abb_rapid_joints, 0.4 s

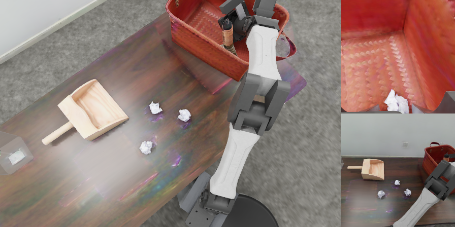R joints -71 143 124 -32 -27 -46, 559 244 36, 38 61 -70, 92 -34 20, 55. Camera 13 162 757, 21 13 -97, 55 -84 0
MoveAbsJ [-71.0,143.1,123.6,-31.9,-27.0,-45.7], vmax, fine, tool0;
g_MoveTo 55.1;

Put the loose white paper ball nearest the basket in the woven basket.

MoveAbsJ [-75.5,136.5,136.5,-52.5,-30.2,-49.0], vmax, fine, tool0;
g_MoveTo 54.5;
